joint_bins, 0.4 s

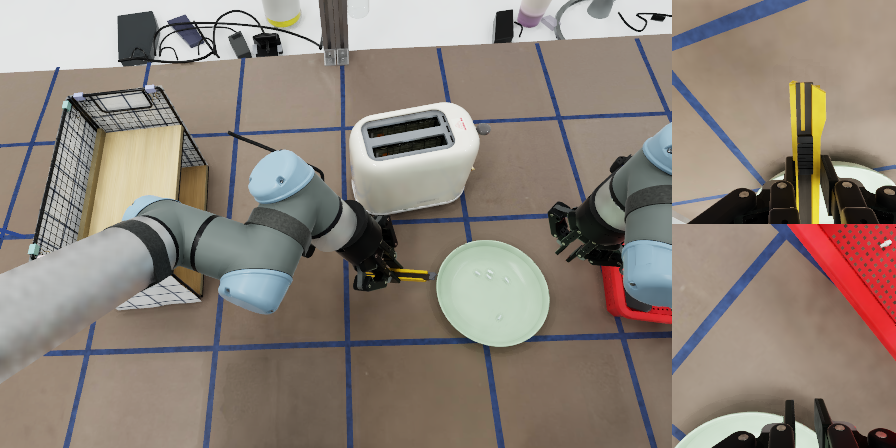R joints 71 -90 128 -131 -90 28, 441 -382 86, 0 0 -100, -73 -68 -1, 17. L joints -114 -110 -113 -45 58 -95, 415 -85 85, -16 -48 -87, 95 -31 0, 20. Camera 173 -23 799, 43 4 -90, -2 -100 -6

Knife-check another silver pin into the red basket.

151 131 139 113 127 165 50 128 128 128 128 128 128 0
